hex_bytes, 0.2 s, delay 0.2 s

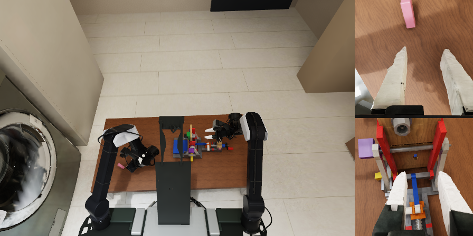R 153 999 574, -89 44 13, 14 -1 99, 34. L -294 1094 437, -59 77 23, 48 11 87, 40. Camera 1455, -2 82 57, 100 2 0

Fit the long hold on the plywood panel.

800800800800800800A8B7E07E58CE7F283B7CF993
